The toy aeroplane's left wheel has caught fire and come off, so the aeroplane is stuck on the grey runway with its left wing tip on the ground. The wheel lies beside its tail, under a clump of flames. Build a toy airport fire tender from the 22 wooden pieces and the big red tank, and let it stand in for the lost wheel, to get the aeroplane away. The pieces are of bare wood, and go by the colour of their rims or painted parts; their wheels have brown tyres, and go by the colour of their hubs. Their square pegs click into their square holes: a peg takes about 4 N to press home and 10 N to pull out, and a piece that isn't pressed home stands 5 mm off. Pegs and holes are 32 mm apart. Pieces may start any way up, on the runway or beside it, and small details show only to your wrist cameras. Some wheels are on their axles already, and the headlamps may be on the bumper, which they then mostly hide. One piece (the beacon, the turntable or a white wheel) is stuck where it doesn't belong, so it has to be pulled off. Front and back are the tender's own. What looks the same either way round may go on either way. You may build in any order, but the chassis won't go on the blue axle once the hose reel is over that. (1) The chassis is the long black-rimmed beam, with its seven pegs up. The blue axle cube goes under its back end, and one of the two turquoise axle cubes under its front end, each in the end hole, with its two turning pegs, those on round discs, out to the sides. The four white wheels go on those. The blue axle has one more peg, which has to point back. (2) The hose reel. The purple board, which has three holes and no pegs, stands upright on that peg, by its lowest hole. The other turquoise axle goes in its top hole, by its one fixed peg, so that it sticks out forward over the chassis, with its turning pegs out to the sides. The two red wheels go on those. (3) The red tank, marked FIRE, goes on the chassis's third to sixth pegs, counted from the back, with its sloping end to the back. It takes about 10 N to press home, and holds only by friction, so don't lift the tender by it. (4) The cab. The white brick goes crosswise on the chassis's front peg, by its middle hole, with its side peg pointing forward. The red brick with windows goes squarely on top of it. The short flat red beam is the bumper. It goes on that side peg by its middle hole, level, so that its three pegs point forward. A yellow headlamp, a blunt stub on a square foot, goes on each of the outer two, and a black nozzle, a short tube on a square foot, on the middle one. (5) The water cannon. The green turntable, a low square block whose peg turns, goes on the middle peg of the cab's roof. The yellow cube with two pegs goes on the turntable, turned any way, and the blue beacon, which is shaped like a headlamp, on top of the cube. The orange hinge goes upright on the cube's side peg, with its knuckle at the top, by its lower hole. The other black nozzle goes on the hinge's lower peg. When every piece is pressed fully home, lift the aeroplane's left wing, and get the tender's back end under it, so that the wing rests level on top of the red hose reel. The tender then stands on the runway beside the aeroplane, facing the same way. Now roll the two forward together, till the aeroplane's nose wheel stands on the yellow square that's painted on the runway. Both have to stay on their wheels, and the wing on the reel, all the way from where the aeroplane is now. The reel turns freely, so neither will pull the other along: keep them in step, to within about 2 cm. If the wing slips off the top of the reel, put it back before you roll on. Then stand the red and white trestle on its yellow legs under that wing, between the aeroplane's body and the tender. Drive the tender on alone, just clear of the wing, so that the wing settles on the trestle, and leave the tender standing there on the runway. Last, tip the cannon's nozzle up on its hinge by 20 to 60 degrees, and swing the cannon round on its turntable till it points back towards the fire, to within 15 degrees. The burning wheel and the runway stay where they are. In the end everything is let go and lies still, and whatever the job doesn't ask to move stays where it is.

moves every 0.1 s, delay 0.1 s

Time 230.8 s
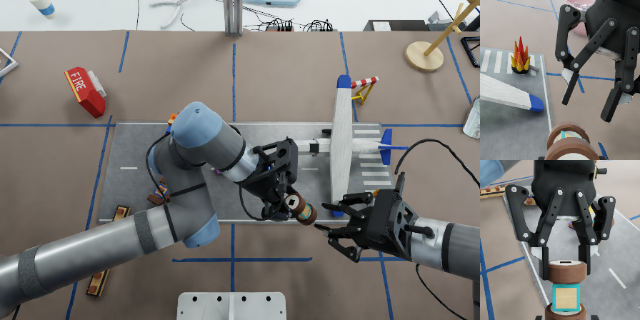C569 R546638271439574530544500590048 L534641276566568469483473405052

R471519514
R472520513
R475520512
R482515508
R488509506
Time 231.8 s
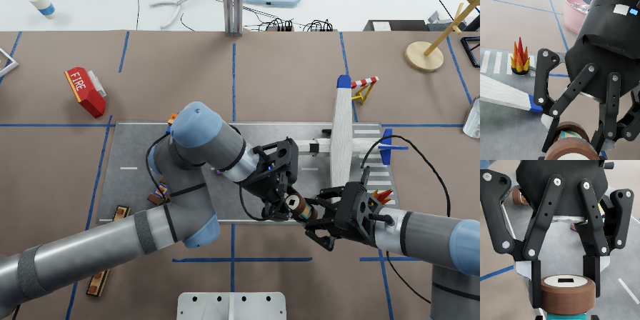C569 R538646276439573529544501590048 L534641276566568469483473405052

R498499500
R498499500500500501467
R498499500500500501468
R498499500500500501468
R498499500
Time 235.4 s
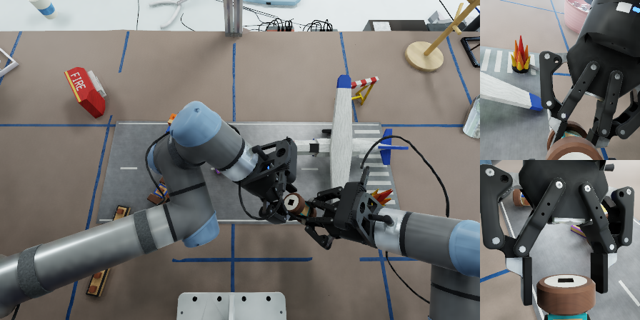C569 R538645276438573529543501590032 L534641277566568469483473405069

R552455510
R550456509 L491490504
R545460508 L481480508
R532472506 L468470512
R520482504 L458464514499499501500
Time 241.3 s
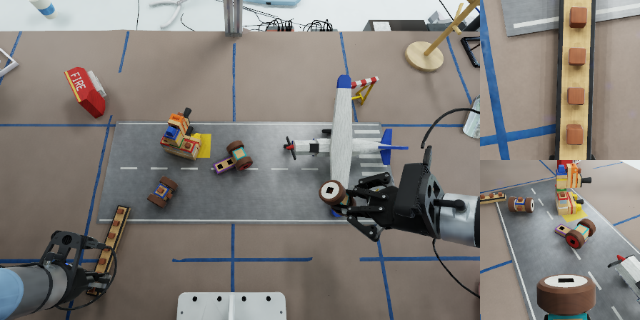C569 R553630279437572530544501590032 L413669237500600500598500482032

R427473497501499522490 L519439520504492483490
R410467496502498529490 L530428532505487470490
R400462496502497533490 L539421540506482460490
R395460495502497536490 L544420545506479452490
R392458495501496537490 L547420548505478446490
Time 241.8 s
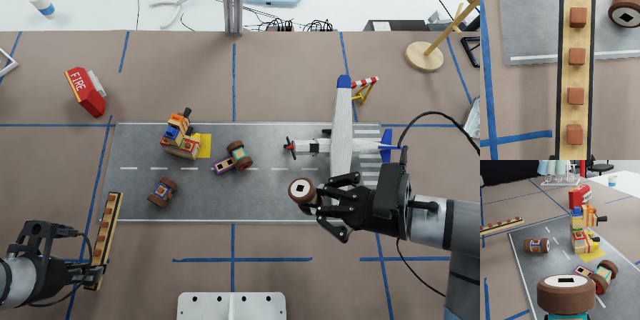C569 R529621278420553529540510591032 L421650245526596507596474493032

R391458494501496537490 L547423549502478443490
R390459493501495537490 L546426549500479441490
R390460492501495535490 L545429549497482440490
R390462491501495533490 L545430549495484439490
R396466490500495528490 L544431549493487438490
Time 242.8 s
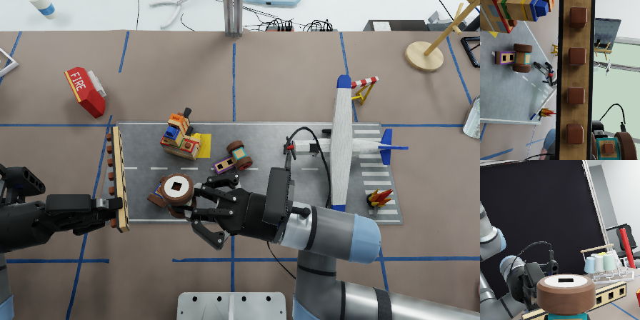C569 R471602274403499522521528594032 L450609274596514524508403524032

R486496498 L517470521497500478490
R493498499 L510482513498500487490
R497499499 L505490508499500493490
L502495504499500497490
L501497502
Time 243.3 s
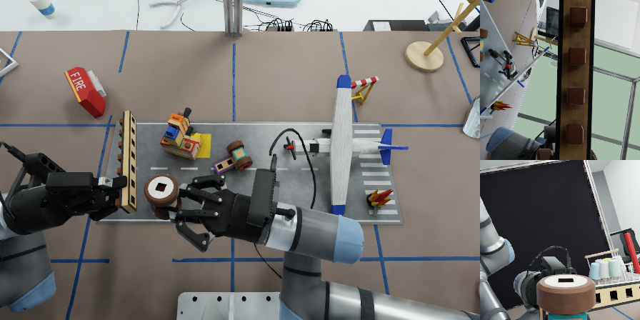C569 R468601274402497522520528594032 L454602279597497524490404526032

L501498501
L500499501
hold
R495500499
R490500498499500500490
R487500497
R486501497
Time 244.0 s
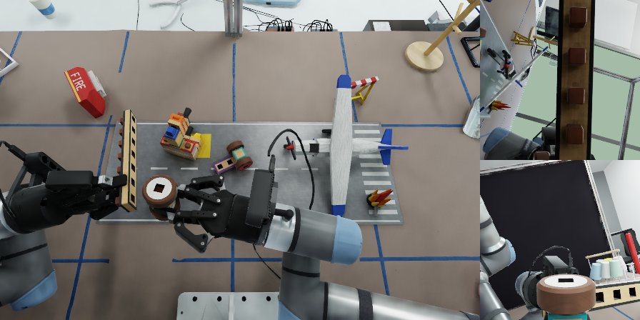C569 R466601273402497522520528594032 L454602280597496524490404527032

R487501498
R488501499
R489500501
R490500502
R492501500
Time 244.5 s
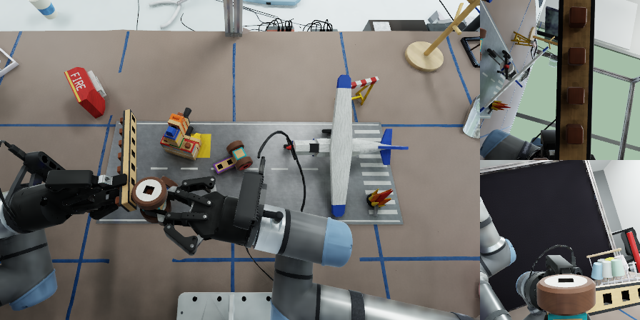C569 R462601273402497522520529594032 L454602280597496524490404527032

R495501497
R497502496
R498502496
R499501498500495495490
R499500499500490490490
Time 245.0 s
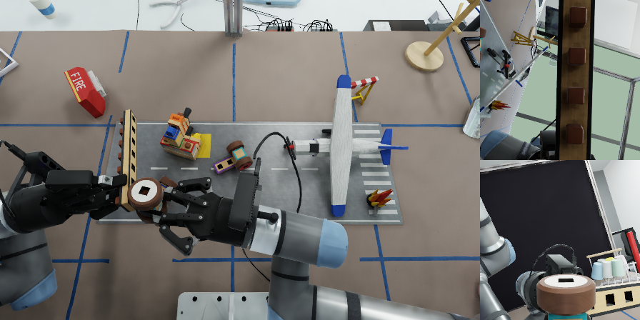C569 R461601273402497522520529594032 L454602280597496524490404527032

R499499500500485486490
R500499502500482483490
R501500502500479487490
R501501503499477493490
R501501503498476498490
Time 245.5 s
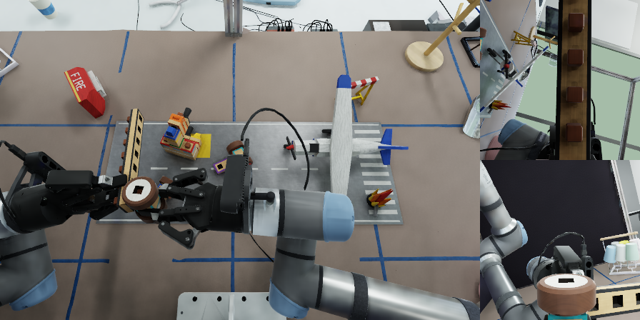C569 R460601273401510505507527596032 L454602280597497524490404527032

R500501503498475502490
R500501503498476504490
R499501504498477504490
R499501503499483503490
R500501502499489502490
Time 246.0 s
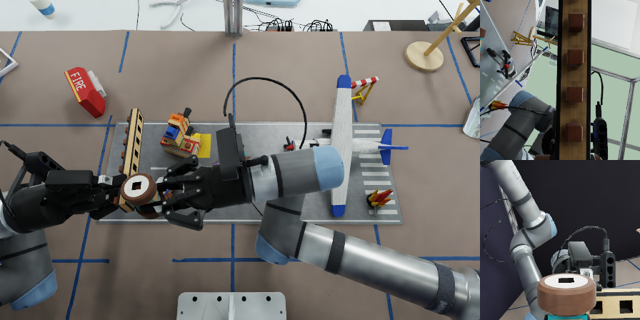C569 R460601274402507480483529594032 L454602280597496524490404527032

R500501501500494501490
R501500501500497501490
hold
hold
hold
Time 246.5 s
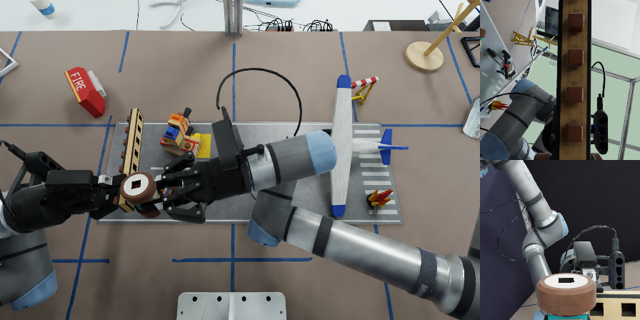C569 R460601274403505475478529593032 L454602280597496524490404527032

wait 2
R498500500500502499490
R496500499500505498490
R494500498500506498490
R494501497501506498490
R493501497500504498490
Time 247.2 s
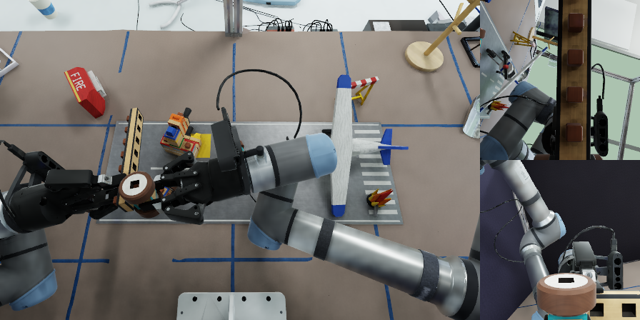C569 R459601274403506478481529594032 L454602280597496525489404527032

R493501498500503499490
R494501498
R496501499 L502500499
R497501500 L502500499
R498501500 L502500499
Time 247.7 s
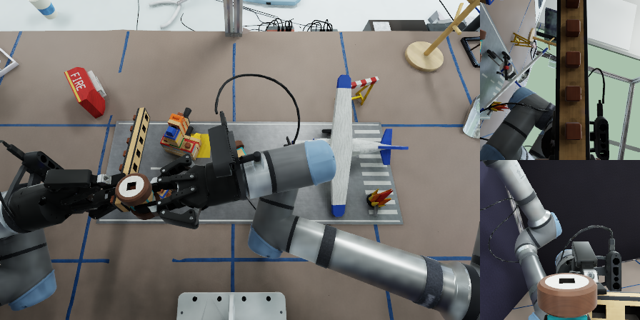C569 R458601273402507481483529594032 L453602280597496525490404527032

L502500499
L502500499
L502500498
L502500498
L502500498
L502500498
L502500498
L502500498
L502500498
L502500498
L502500498
R498500500501505495490 L502500498
R498500500502510490490 L502500498
R497500500502510491490 L503500498
R497501500501508492490 L503500498
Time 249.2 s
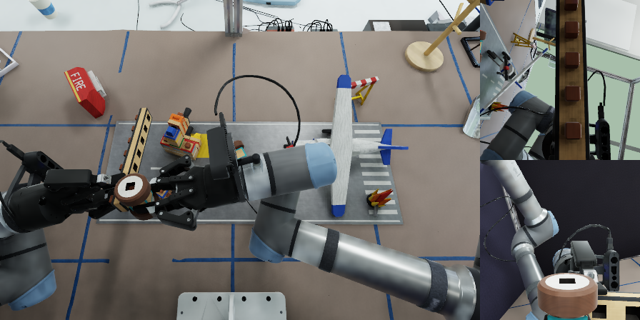C569 R457601273402511485489528595032 L453602280597496525490404527032

R498501500501505495490 L503500498
R499501501500503497490 L503500498
L503500498
L503500498
L503500498
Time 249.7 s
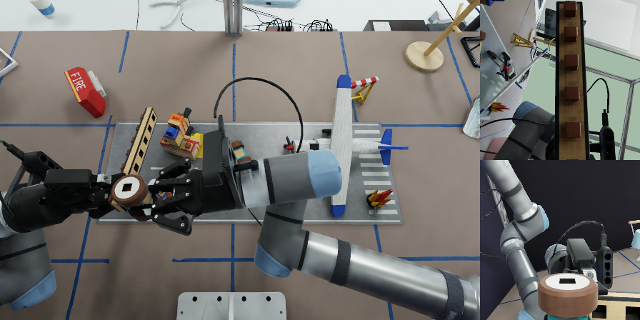C569 R457601273402515489494528596032 L453602280597496525490404527032

L503500498
L502500498
L502500498
L502499498
L502499498
L502499498
L503499498
L503499498
L503499497
L503499497
R501501501 L502499497
R502501501 L502499497
R503501502 L502499497
R504501502 L502500498
R503501502 L502500498
R503501502 L502500498
R502502502 L502500498
R502502502 L501500498
R502502502 L501500498
R502502502 L501500498
R502502502 L501500498
R502502502
R502501502
R501501503
R501501503
R501502503
R501502503
R501501501501505498490
R500500499501509496490
R500500498502511495490
R500500496502512494490
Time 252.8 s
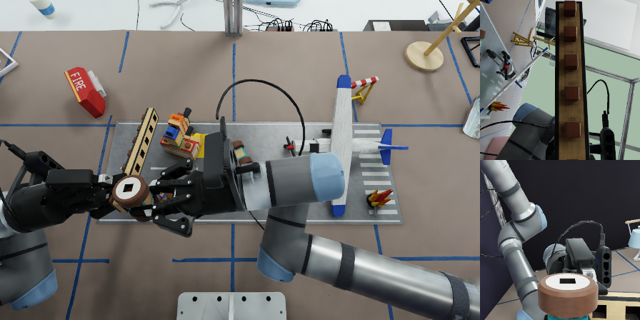C569 R457601272402517493498528596032 L454602280597496525490404527032

R501500497501509495490
R501500498501506497490
R498500498501504498490
R496501499500503499490
R494501499500503499490
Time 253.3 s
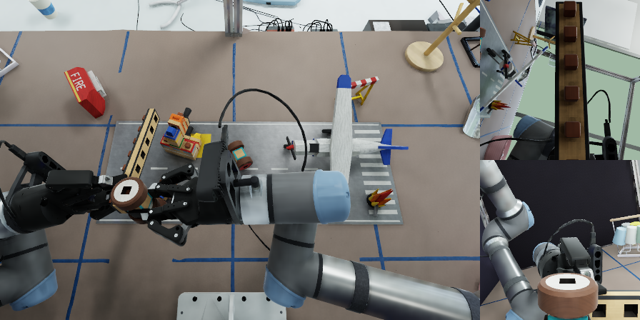C569 R457601272402521501507527596032 L454602280597496524490404527032

R493501499500503499490
R494501499500503499490
R495500499
R497500499
R498500499
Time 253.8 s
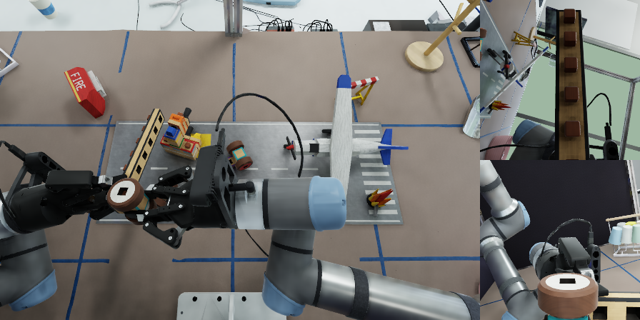C569 R455601271402521504510527596032 L454602280597497525490404527032

R499499500
R500499500
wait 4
R501499500
R502499500
R503499500
R503499500
R503500500
R502500500
R502500500
hold
hold
hold
L500500501500500500517
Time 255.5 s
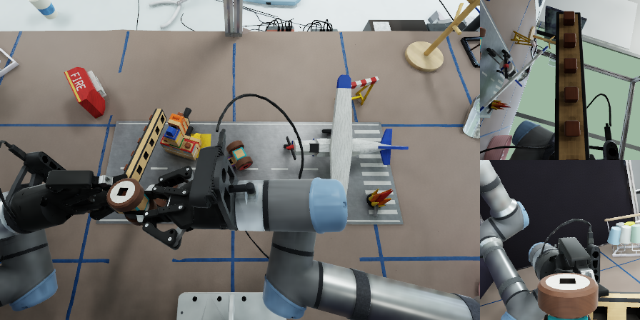C569 R456601271402521504510527596032 L454602279597496524490404527032

L500499501500500500517
R516501498503496500490 L486500497500500500517
R531502496505492500490 L471501493500500500517
R557504494511483503490 L458501490500500500511
R579505492516475505490 L449501487
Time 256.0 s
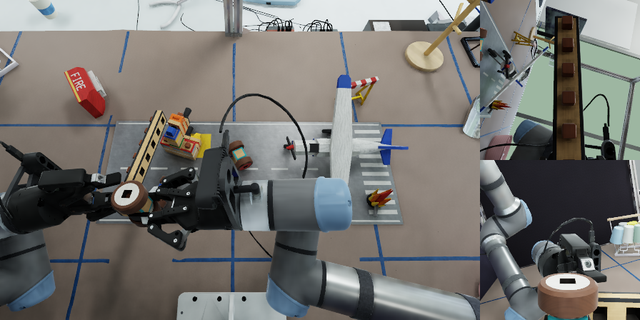C569 R460601270402521500506524597032 L450602279597496524490404527049

R596506490521468508490 L459500491503504501500
R607509489524463510490 L471498495506508502500
R607509489523464511490 L501495507513518505500
R603509489522466512490 L527494518519527508500
R586508491517474510490 L557492526524534508500
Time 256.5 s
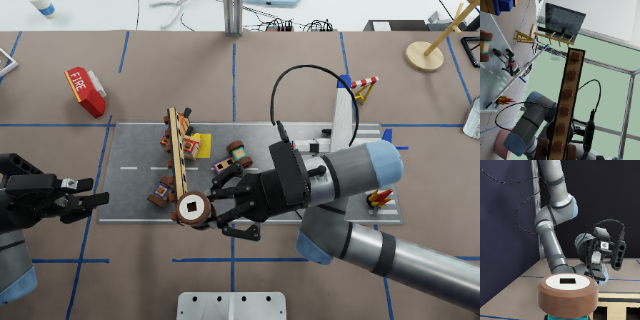C569 R488602266406514470470502595032 L443601278599497515494402521049

R570507493513480508490 L578491532527539508500
R547506496508488505490 L586491529525536507500
R529504499505493503490 L588492526523532505500
R516503500503496501490 L575493518517524503500
R508501501 L562495512512517502500
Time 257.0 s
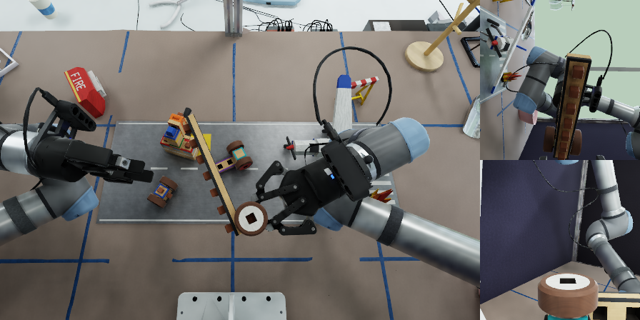C569 R505604264411512456455489589032 L467599286598505479504400497049

R505501502 L542496506507511501500
R503500502 L525498503504506501500
R502500502 L513499502502503500500
R501500502 L506500501
R500500502 L502500501
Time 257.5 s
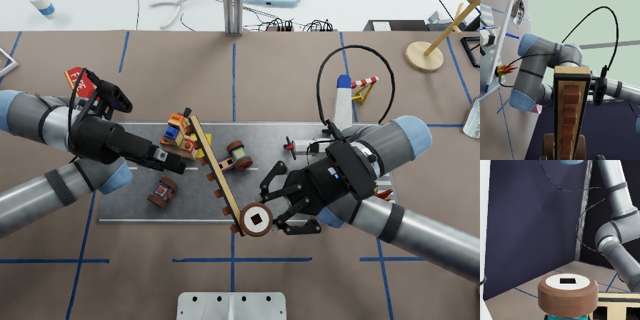C569 R506604264411513455454489588032 L477599287595507471504401490049

R500500502
R500500502
hold
hold
hold
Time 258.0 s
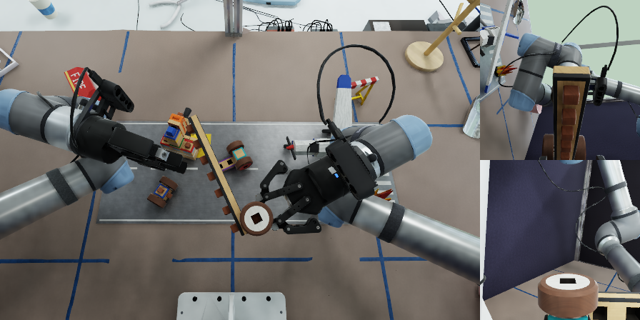C569 R506604265411513456454489588032 L477599287595507471504401490049

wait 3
L511501502500501500500
L522502504500502499500
L532503503
L539503500
L539504495
L536503493
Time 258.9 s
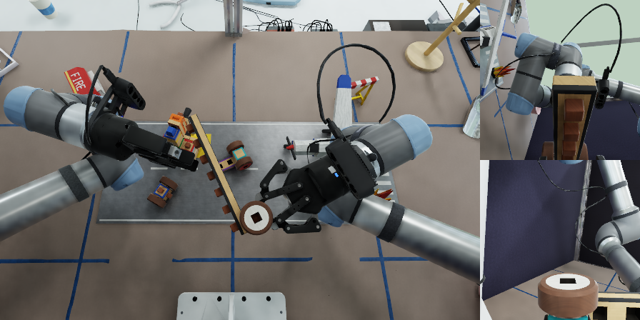C569 R506604265411513456454489588032 L485599288595506469503401490049

L526503494
L517502495
L510501497
L506501498
L503501498499501500460
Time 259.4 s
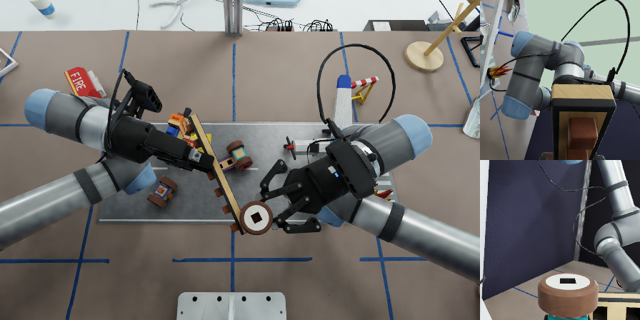C569 R506604265411513456454489588032 L491599287595506469503401490049

L502501498499501500460
L502501498499501500460
L501501498
L501501498500500500467
L501500498500500500469
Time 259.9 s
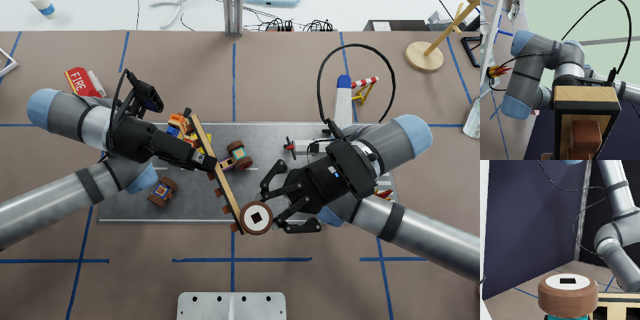C569 R506604265411513456454489588032 L491600287595506468503401490032

L501500498500500500469
L501500498500500500469
hold
hold
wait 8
R500500501500501500514
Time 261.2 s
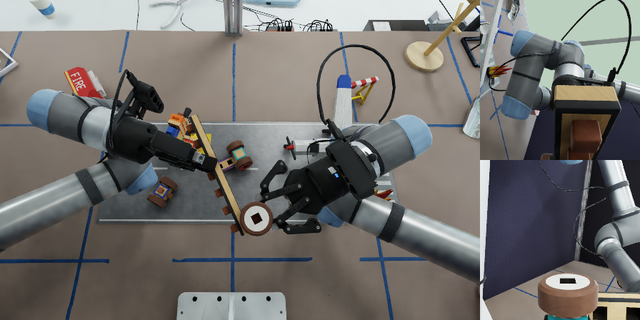C569 R506604264411513456454489588032 L491600287595506469503401490032

R500500501500501500508
R500500501500501500508
R500500501500500500508
hold
hold
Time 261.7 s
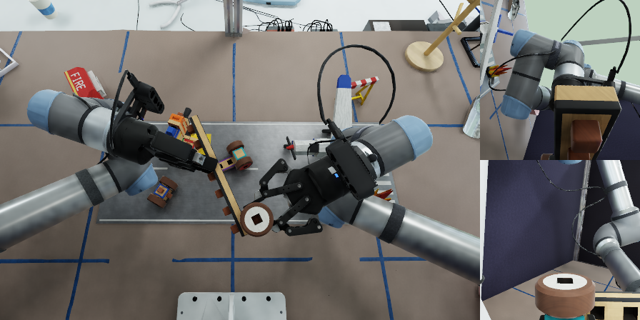C569 R506604265411513456455489589040 L491600286595506469503401490032

hold
hold
hold
hold
hold
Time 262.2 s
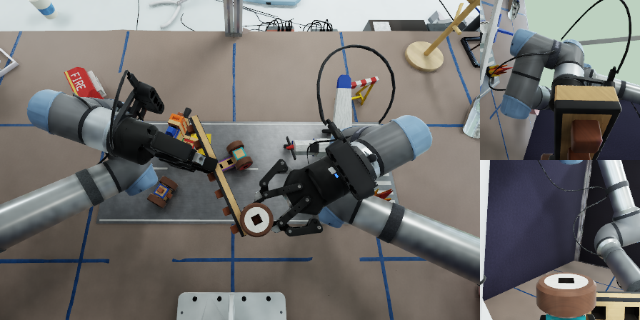C569 R506604264411513455454489588040 L491600286595506468503401490032

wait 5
R514498507
R527496514
R548493523
R563492530
R574487532 L492507502509500507490
R580484532 L484514504518499513490
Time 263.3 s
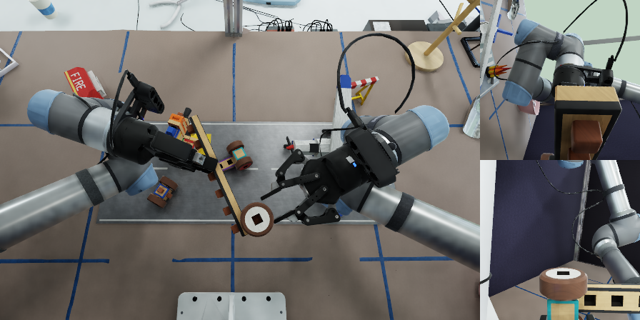C569 R517602271411512456454489588040 L491600286595506469503401490032

R571484526 L476518506528500521490
R560485520 L470521507535501526490
R541489513 L468521507538503528490
R526493507 L468520506538505530490
R514496503 L468519505537508530490
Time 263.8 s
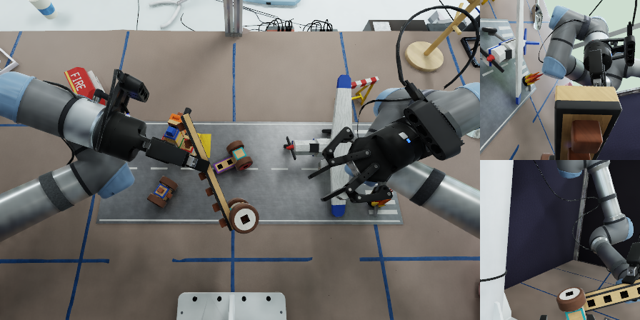C569 R535598278411513456454489588040 L485605289590537476525413459032

R507498501 L469518505535510530490
R504499500 L469517505534512531490
R502500500 L469517505533513532490
L468517505532516534490
L467518505532518536490
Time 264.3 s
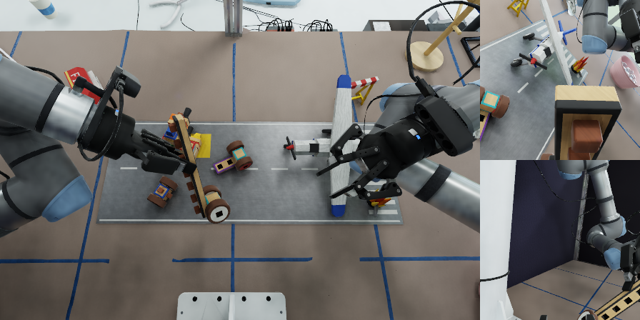C569 R537597278411513456454489588040 L477611291570570488543445428032

L465520504531521540490
L462520504531524544490
L460521505530528548490
L459520505528531552490
L457520505524533555490
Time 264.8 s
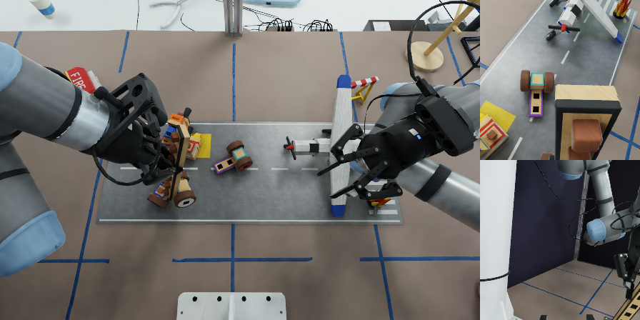C569 R537597278411513456454489588040 L467617294532595505538492408032

L457520505521534557490
L457520505516534559490
L458519506512533561490
L459520507507532562490
L460521507504531563490
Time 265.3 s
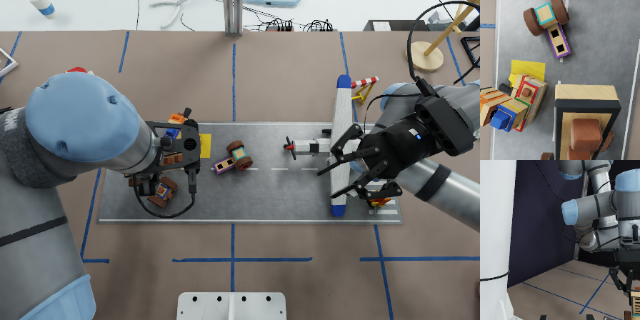C569 R537597278411513456454489588040 L454624296477595522499522403032

L460523507499529564490
L461525507495526565490
L461530507491522565490
L461534507489519564490
L466533506489514554490
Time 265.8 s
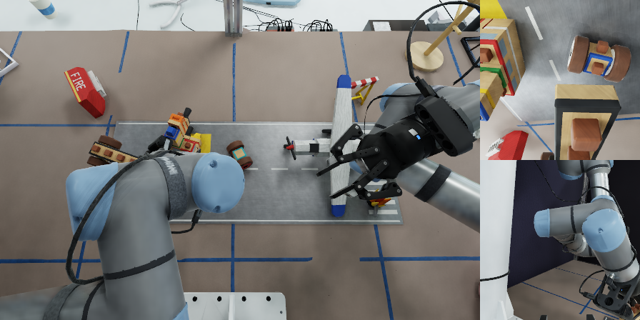C569 R537598278411513456454489588040 L441633299429563533462506408032

L471531505490510544490
L481522503493506530490
L488514502495503518490
L494508500497502510490
L497504500498501505490
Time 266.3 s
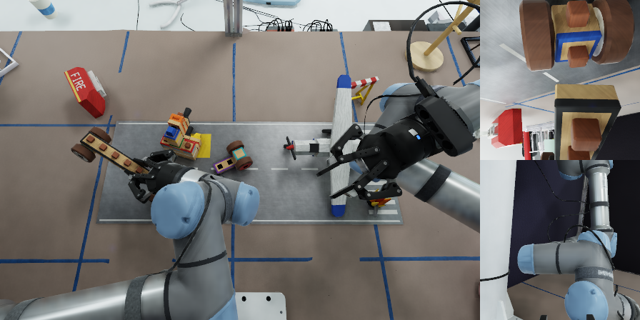C569 R537598278411513456454489588040 L435640301414536535457483411032

L499502499
hold
hold
hold
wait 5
L500507501500500501490
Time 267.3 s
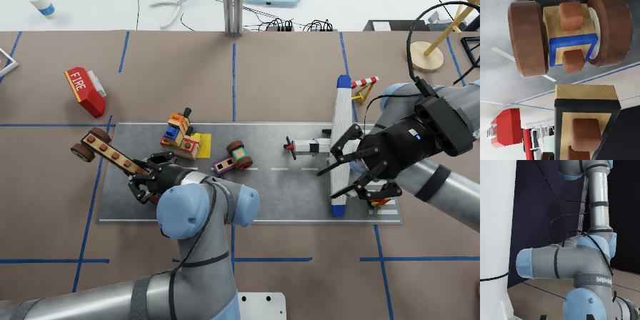C569 R537598278411513456454489588040 L434641300413535535457481412032

L500515502499500502490
L500517502
L500517502
L500513501
L500510501
L500506500
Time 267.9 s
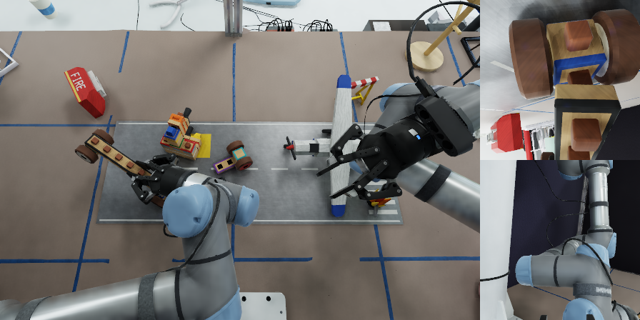C569 R537598278411513456454489588040 L434645301413534535457480412032

L499504501
L498503501499500499490
L497503501
L496503502498500497490
L494503502498500496490
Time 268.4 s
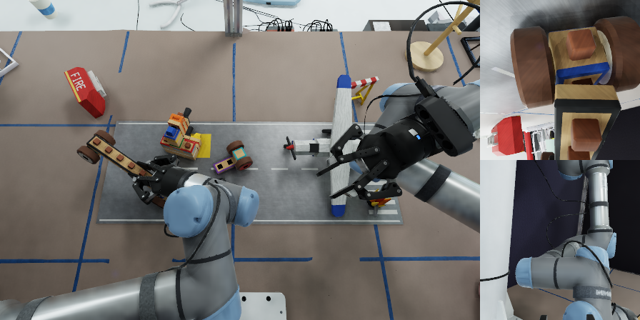C569 R537598278411513456454489588040 L434646301413534535457479412032

L494503502498500496490
L494502501498500496490
L494502499503501495490
L494501498507501493490
L493502497511502490490
